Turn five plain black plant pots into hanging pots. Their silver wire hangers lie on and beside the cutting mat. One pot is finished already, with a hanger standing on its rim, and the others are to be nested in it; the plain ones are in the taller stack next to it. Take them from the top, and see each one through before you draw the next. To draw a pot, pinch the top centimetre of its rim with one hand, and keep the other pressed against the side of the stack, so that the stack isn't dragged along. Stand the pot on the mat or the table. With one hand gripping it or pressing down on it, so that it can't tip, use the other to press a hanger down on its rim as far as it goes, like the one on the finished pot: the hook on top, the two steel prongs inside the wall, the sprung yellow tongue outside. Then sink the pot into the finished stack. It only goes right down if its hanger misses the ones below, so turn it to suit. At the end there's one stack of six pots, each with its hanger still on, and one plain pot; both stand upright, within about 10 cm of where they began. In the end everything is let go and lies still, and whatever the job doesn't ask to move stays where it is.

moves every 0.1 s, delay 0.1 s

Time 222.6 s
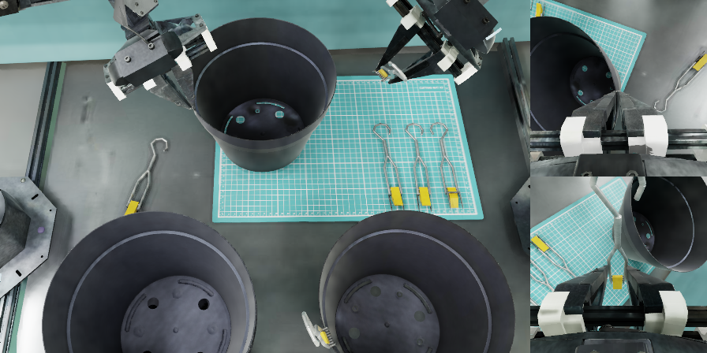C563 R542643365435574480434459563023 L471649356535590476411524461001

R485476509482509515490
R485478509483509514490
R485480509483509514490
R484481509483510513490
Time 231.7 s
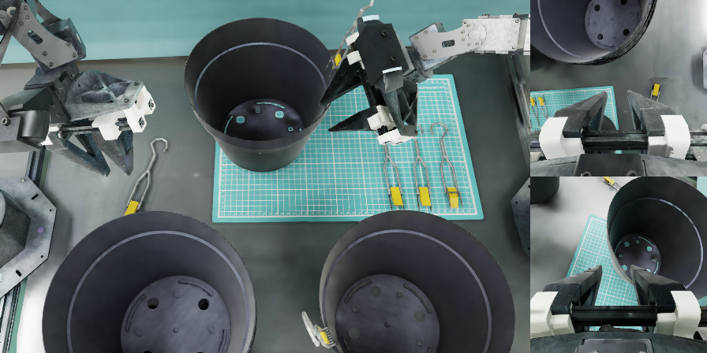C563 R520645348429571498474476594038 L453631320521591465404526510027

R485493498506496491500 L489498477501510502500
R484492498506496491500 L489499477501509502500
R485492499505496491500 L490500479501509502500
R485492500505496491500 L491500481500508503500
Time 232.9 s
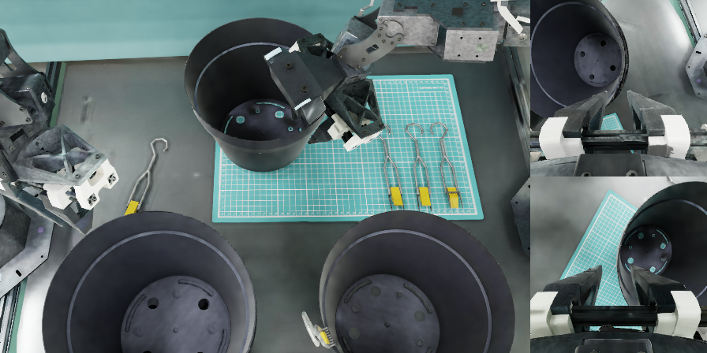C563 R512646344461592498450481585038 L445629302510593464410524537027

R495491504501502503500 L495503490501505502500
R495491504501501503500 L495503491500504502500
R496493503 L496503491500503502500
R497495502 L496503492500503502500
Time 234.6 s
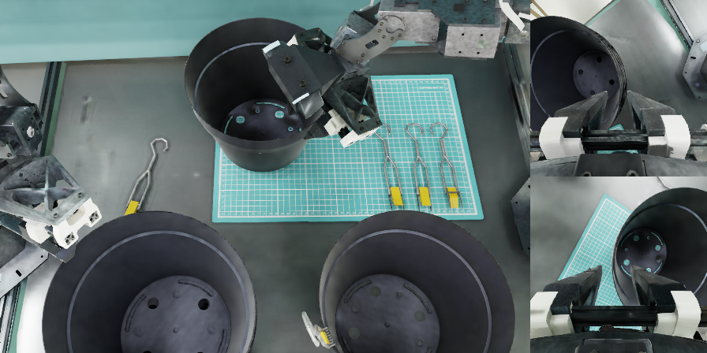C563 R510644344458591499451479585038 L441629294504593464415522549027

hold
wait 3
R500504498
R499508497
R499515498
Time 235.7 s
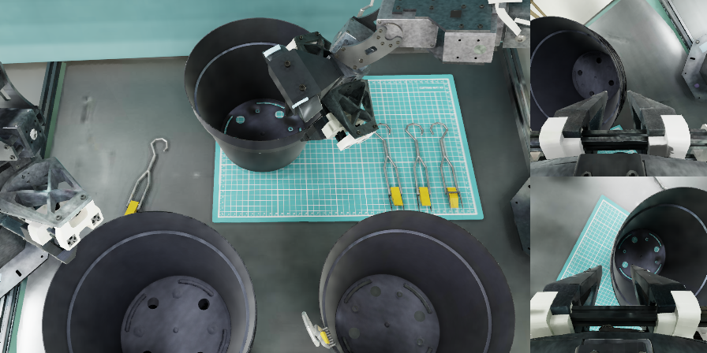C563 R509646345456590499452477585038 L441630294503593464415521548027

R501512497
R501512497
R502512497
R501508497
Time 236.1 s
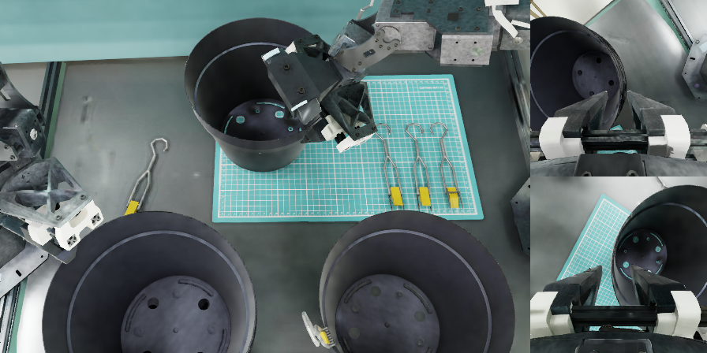C563 R510647345457590499452478585038 L441630294503593464415521548027

R500504499
R500502498
hold
R500500498500500501462
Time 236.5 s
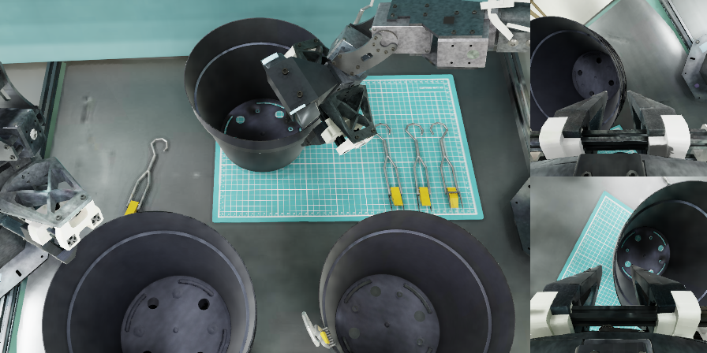C563 R510649345458591499452479585038 L441630294503593464415521548027

R500500499500500500462
R500499500500500500476
hold
hold
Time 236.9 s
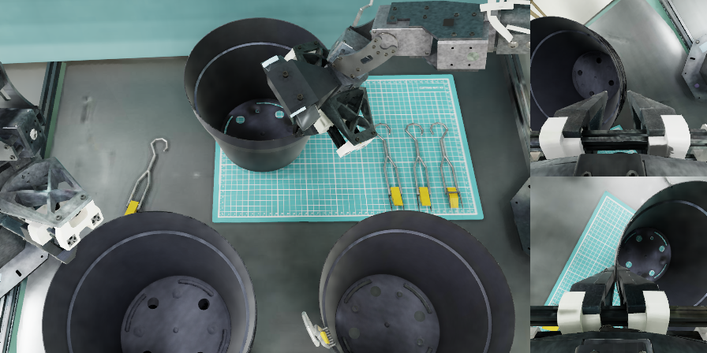C563 R510649344458591499452479585001 L441630294503593464415521548027

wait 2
R500493501
R499488501
R499480501
R498471502
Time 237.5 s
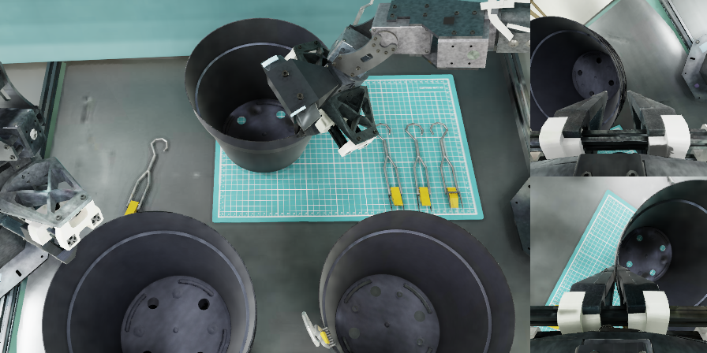C563 R511649344460592498451480585001 L441630294503593464415521548027

R498470502
R498471502501501503500
R498479502501501503500
R498485502501501503500
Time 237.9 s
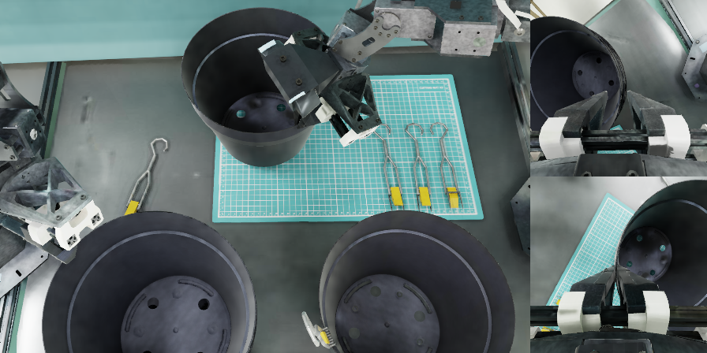C563 R510643344461592498450481585001 L441630294503593464415521548027

R498488502501501503500
R499490502501501503500
R499490502501501503500
R499491502
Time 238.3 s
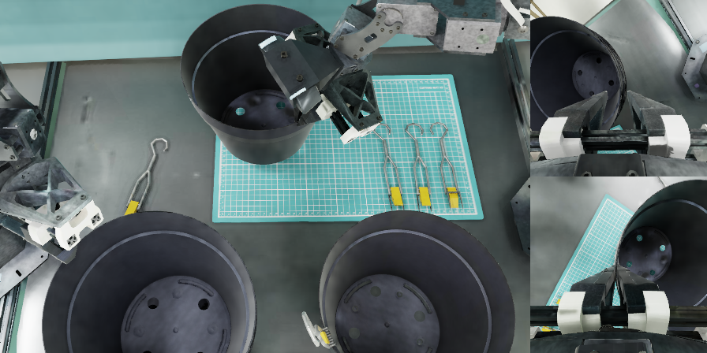C563 R510641344460592498451480585001 L441630294503593464415521548027

R498495501
R499497501
hold
hold
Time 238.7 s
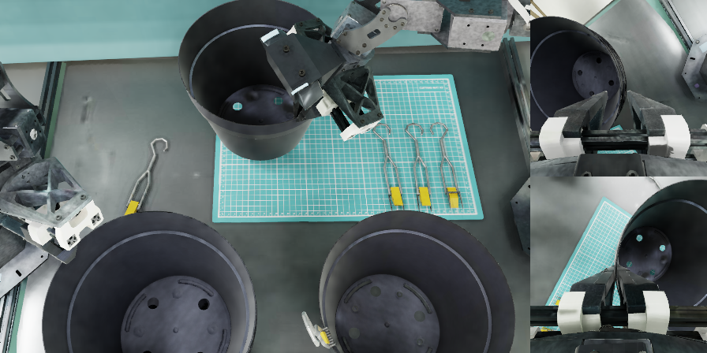C563 R510639344458591499452479585001 L441630294503593464415521548027

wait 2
R503493495
R505487490
R511472476499500500500
R515461466
R519455458500500500500
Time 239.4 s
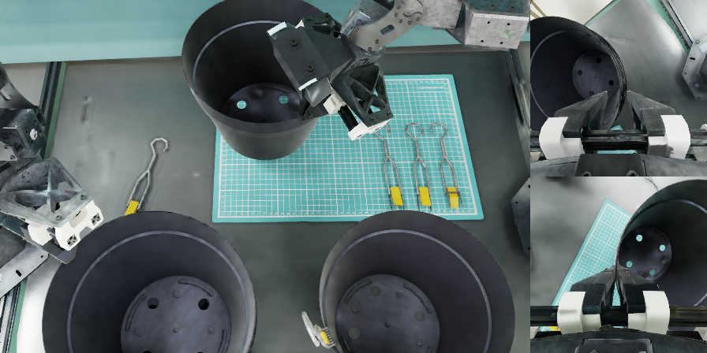C563 R512633340458591499453479586001 L441630294503593464415521548027

R521455456
R523458454500500499500
R524460453500501498500
R524465454
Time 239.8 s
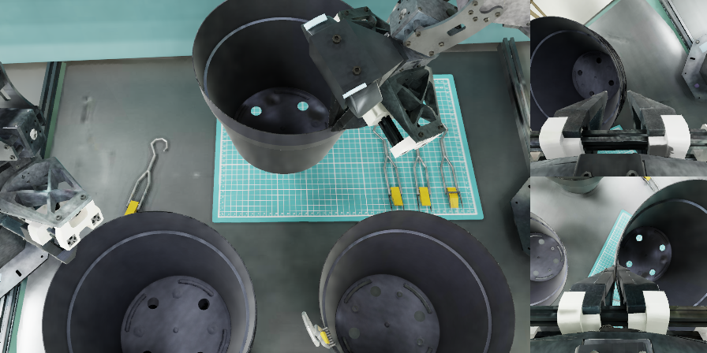C563 R520616325457590500455479587001 L441630294503593464415521548027

R523469454501501499500
R521477459
R518482463
R513489472501500498500
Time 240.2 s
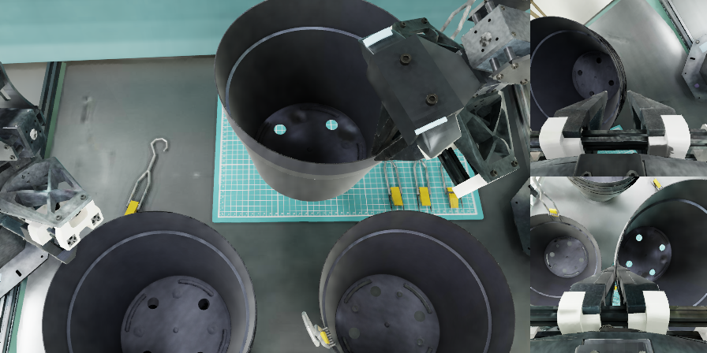C563 R528604309457590500457480588001 L441630294503593464415521548027

R514492473
R515493470
R512495473501500499500
R513496471
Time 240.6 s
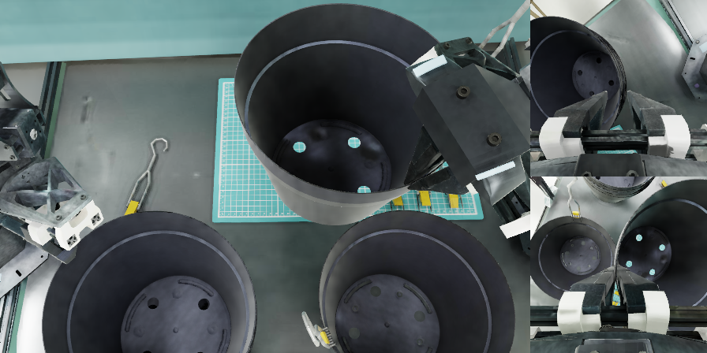C563 R533600300457590500458480588001 L441630294503593464415521548027

R515498469501501498500
R512499475
R513501472
R513503470502501499500
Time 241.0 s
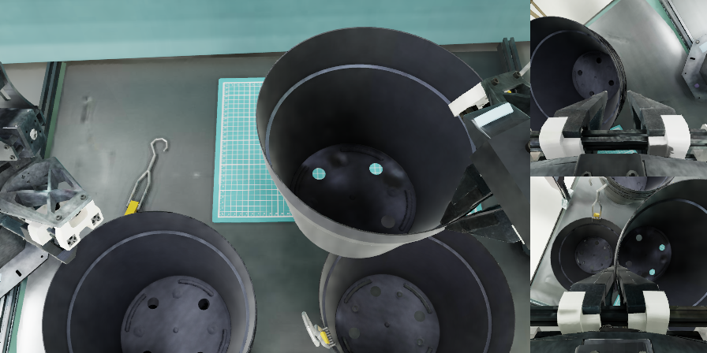C563 R538597289458591499458481589001 L441630294503593464415521548027

R510504475
R511507472503500498500
R511510470503501498500
R508510475503500498500
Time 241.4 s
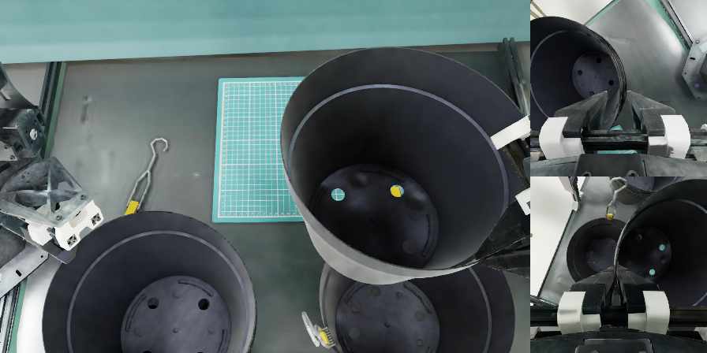C563 R544596280457590499460481590001 L441630294503593464415521548027

R510512472503499498500
R510513471503501498500
R513515465503501498500
R514515464503500498500
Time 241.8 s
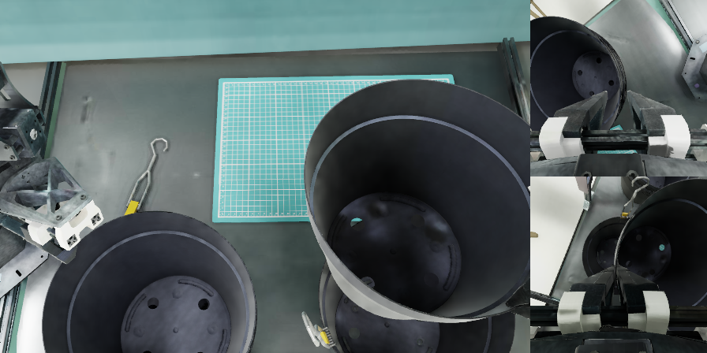C563 R549597270457590499461482590001 L441630294503593464415521548027

R512519469503500498500
R510523473503500499500
R505532482503500499500
R502541489504500498500
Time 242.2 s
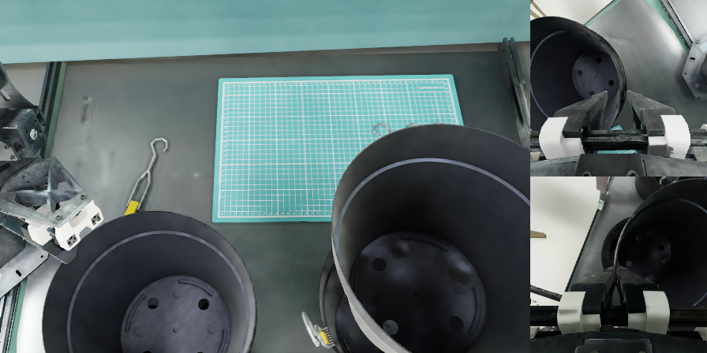C563 R554600261457590498461484591001 L441630294503593464415521548027

R499545496504500498500
R499545499503500498500
R499545500
R499544501
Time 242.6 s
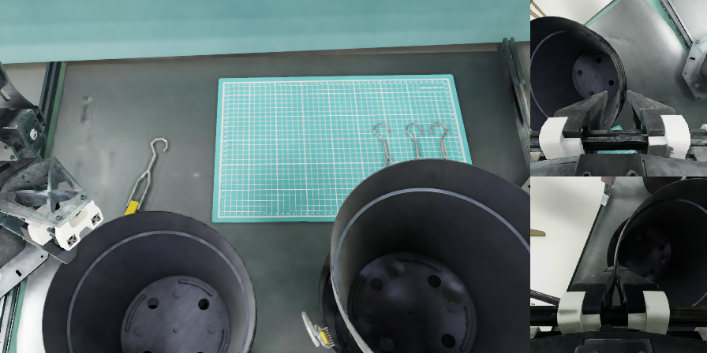C563 R554613258459591498461484591001 L441630294503593464415521548027

R499545502502500499500
R499544502
R499541503
R499538504502500498500
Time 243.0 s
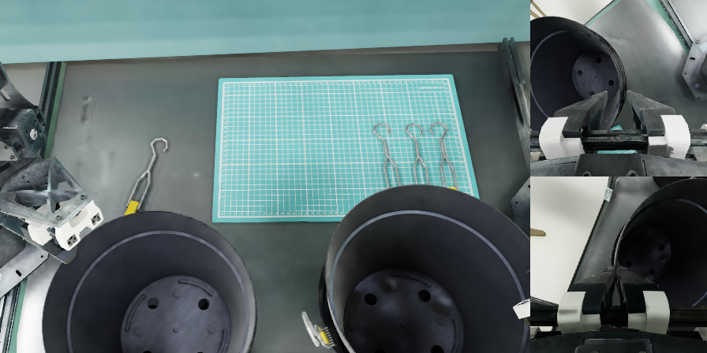C563 R555626257459591497460485591001 L441630294503593464415521548027

R499534505503500499500
R499532504503500499500
R499530504503500499500
R499528504504500499500
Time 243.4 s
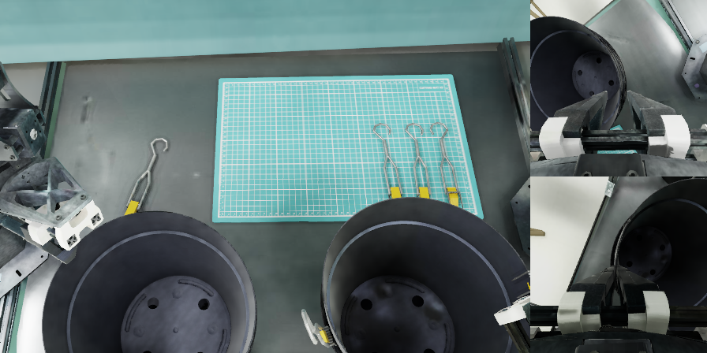C563 R554634257459591496460486591001 L441630294503593464415521548027

R499523504504500499500
R499522504504500499500
R499522504505500498500
R500521504505500498500
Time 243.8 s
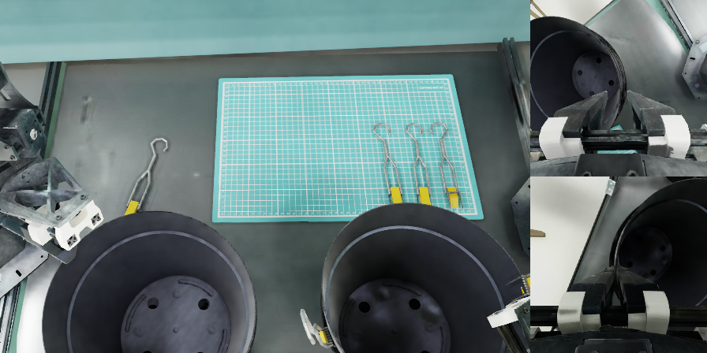C563 R554638257459591495460487591001 L441630294503593464415521548027

R500520504505500499500
R499521504505500499500
R500522504505500498500
R500520504505499498500
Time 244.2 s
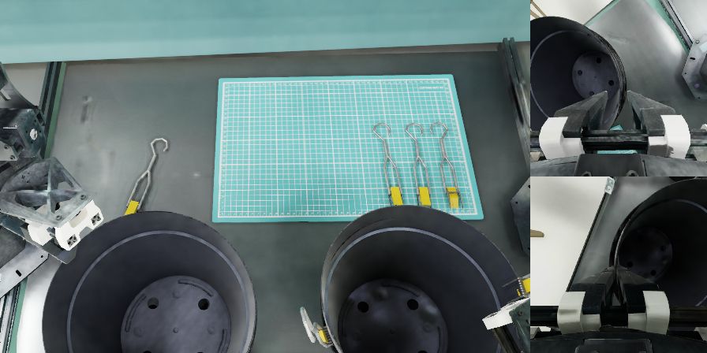C563 R554641257458591496461486591001 L441630294503593464415521548027

R500519504505499498500
R501517504504500498500
R501516504505500498500
R501514504504500498500
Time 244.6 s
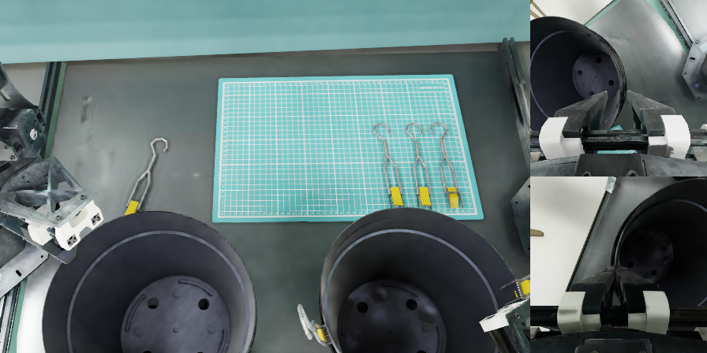C563 R554642257459591496461486591001 L441630294503593464415521548027

R500514504505499499500
R500514505505500499500
R501513504504500498500
R500510504503500499500
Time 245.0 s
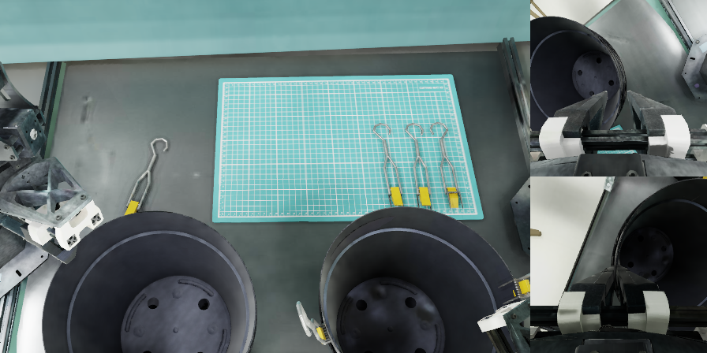C563 R554644258459591497461485591001 L441630294503593464415521548027

R500506502
R500504501
R500502501
hold
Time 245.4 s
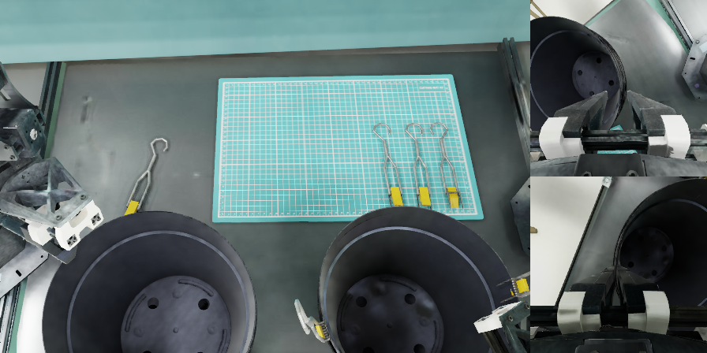C563 R554646258459591499460483590001 L441630294503593464415521548027

hold
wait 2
R500499500500500500528
R500499500500500500528
R500494499500500500519
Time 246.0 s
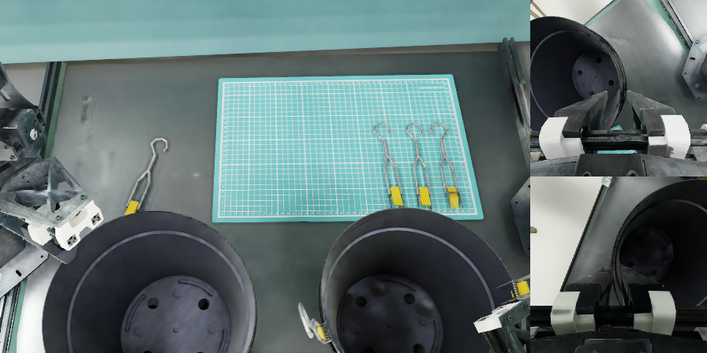C563 R554646258459591499460483590017 L441630294503593464415521548027

R500489498
R495480500497502501500
R489473501495504503500
R478471509491507506500
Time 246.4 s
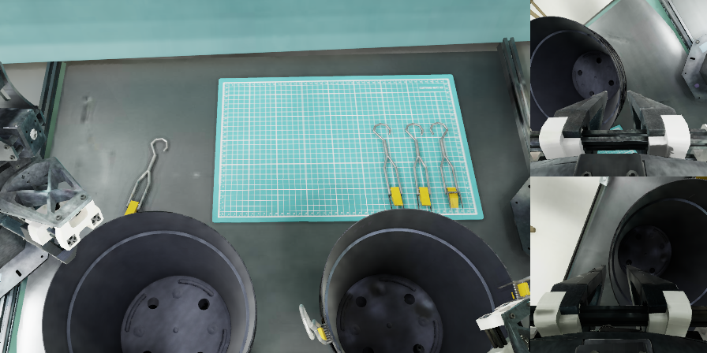C563 R554644259460592500462483591027 L441630294503593464415521548027

R470473516489510508500
R476479512491508507500
R476484513491507506500
R474486513491506507500
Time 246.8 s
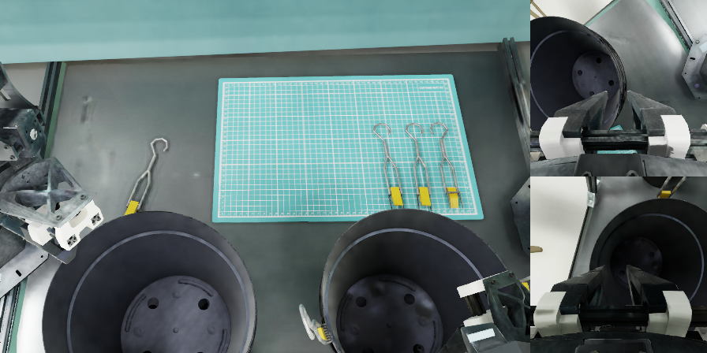C563 R546639264454589497472489595027 L441630294503593464415521548027

R469488520490508507500
R468491523491508506500
R470494522492507506500
R471496521493506505500
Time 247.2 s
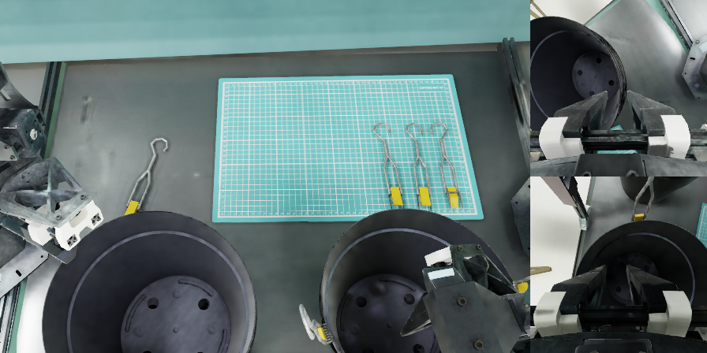C563 R536636270448585493482497598027 L441630294503593464415521548027

R474498519494505505500
R474500518495504504500
R476502516495504503500
R477502515496503503500
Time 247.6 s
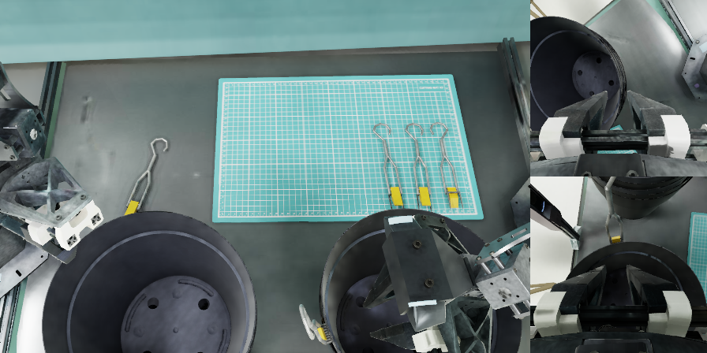C563 R526636277443582491489503599027 L441630294503593464415521548027

R478502514496503503500
R478501514496503503500
R479502514496503503500
R480501513496503503500
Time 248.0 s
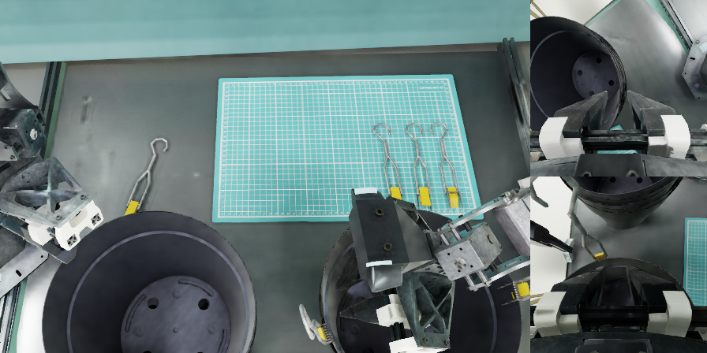C563 R519638283440580491493507600027 L441630294503593464415521548027

R481500512497502503500
R481499511497502503500
R481498510497502503500
R481497510497502503500
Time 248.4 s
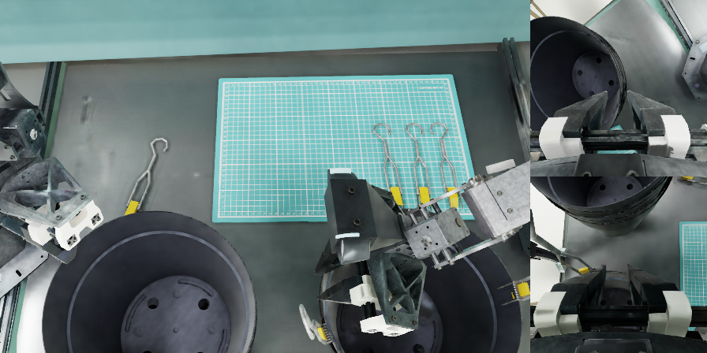C563 R514641288439579491497509600027 L441630294503593464415521548027

R481495509497501504500
R481495509497501504500
R482494509497502504500
R482495509497502503500
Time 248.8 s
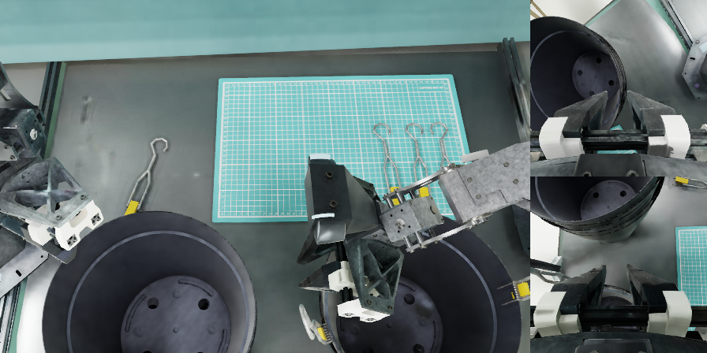C563 R509642292438578490499511599027 L441630294503593464415521548027

R483494508497501504500
R484494507497501504500
R485493506498501504500
R485493506498501503500
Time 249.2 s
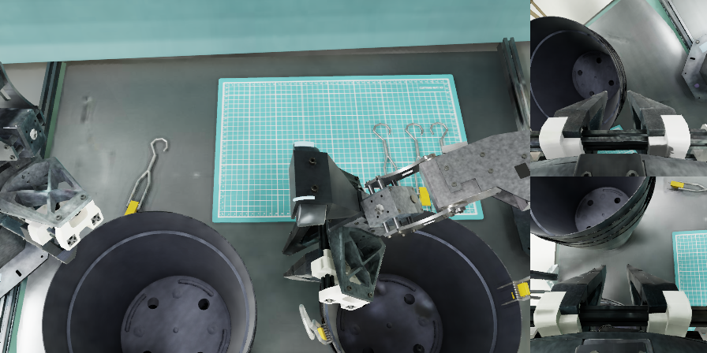C563 R505644295437577490501514599027 L441630294503593464415521548027

R488492504499500503500
R489492504498500503500
R489492504498500503500
R489491504498501504500
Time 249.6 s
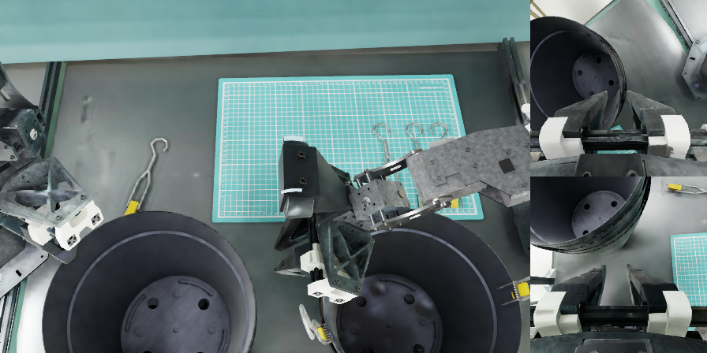C563 R502644297436576490501514599027 L441630294503593464415521548027

R489492504499501503500
R488491503499500503500
R490491503499500503500
R492491503499500503500
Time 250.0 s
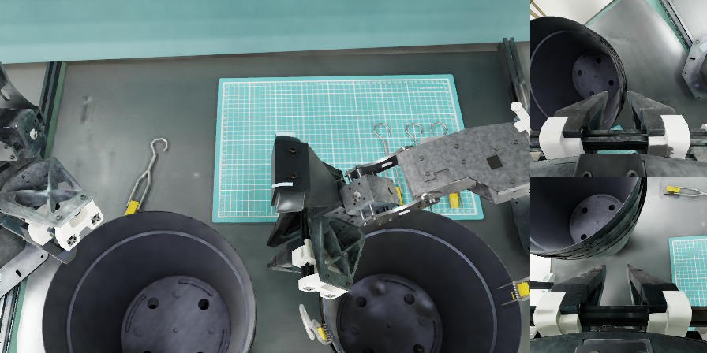C563 R500645298436576490502515599027 L441630294503593464415521548027

R492491502499500503500
R493490501499500503500
R494490501499500503500
R494489500499500503500
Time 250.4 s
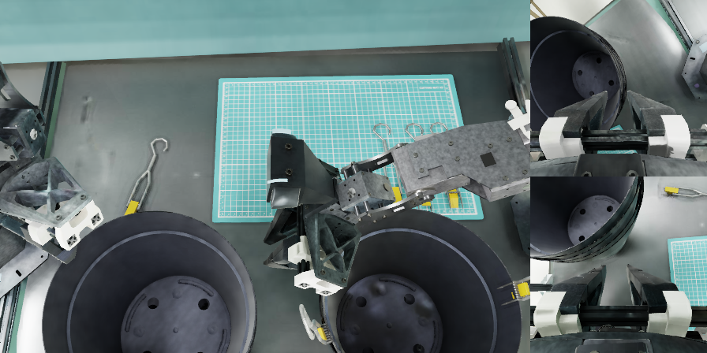C563 R499645299436576490503515599027 L441630294503593464415521548027

R494489499499500503500
R495490500499500503500
R495491500499500503500
R496491500
R497494500
R499496500
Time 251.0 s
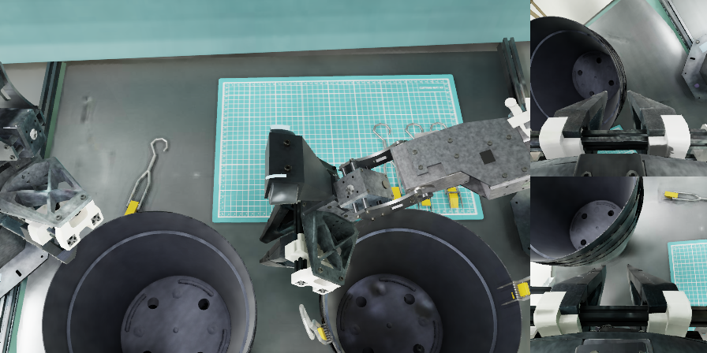C563 R498644299435575489502516599027 L441630294503593464415521548027

R500498500
R500498500
R500498500
hold
hold
hold
R501498499
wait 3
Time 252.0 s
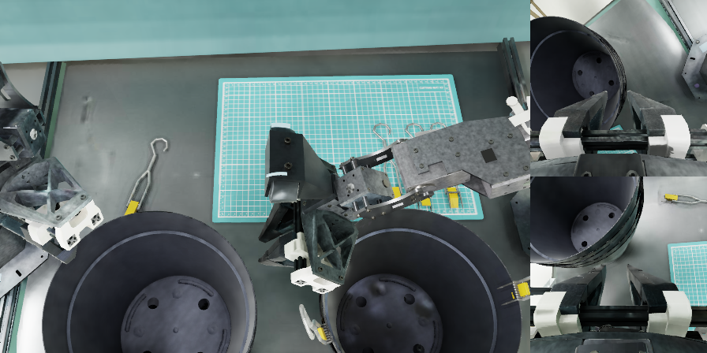C563 R498643299434574489502516599027 L441630294503593464415521548027

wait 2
L500505500
L502509499501501501500
R500501500 L502515499
R499501499 L502521498502501502500
R497502497 L500517499
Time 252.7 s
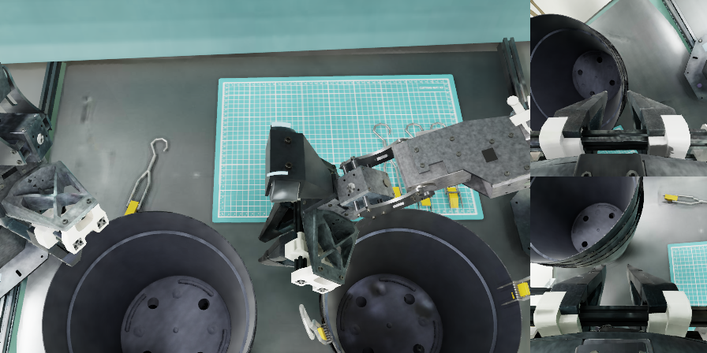C563 R498643299434574489502516599027 L443632294503593464415521549027

R494502495 L499512500
R491502493 L498508501
R489505491 L497507501
R490507490 L497506501
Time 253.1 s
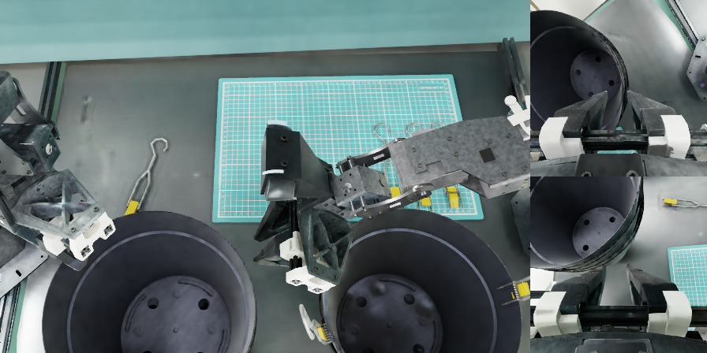C563 R496641298433573489503516599027 L443634294503594465415521549027

R490507491 L497505501
R493506493 L497505501
R496506494 L497505500
R498506496 L498504500
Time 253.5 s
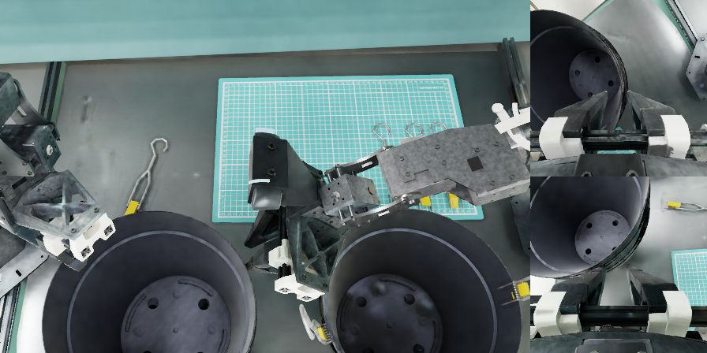C563 R493642296433573489502516599027 L443635294502594465415520549027

R498505496
R498506496 L499501500500500501473
R498505496 L500500500500500501473
R499505497 L500500500500500501486
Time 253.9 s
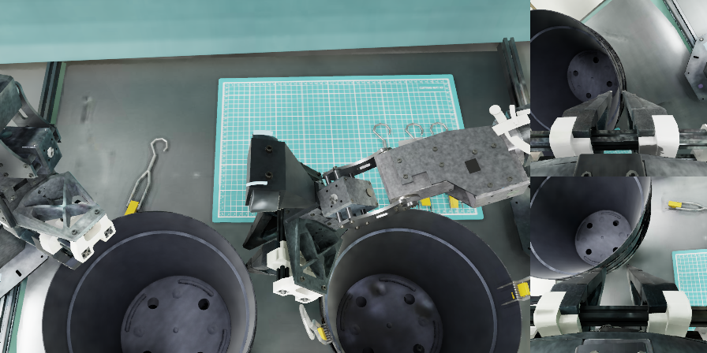C563 R493642296433574489502516599027 L442636294501594466415519549008

R500503498
hold
R500502499
L501495500
R500502499 L501491500
R500503499 L501479500
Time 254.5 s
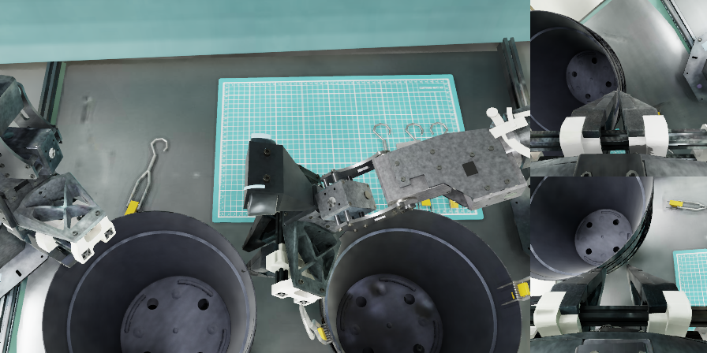C563 R493643296433574489502516599027 L442635294500594466415518550002

R500502499 L501469500
R500502499 L501460500
L501456501
L501461500
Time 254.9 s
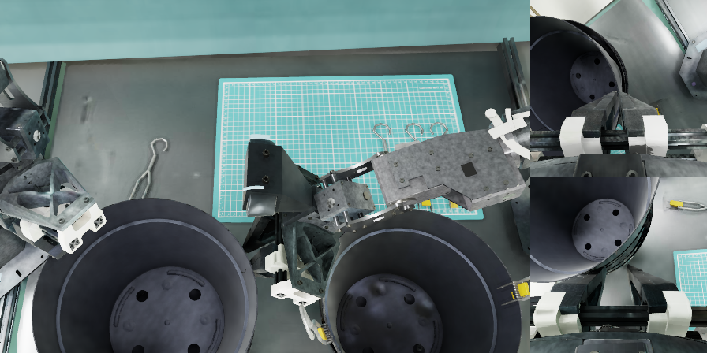C563 R493643295433574489502516599027 L442626293500594466415518550001

R500501499 L501461500
R499501499 L500459500
L500455500
L500467500
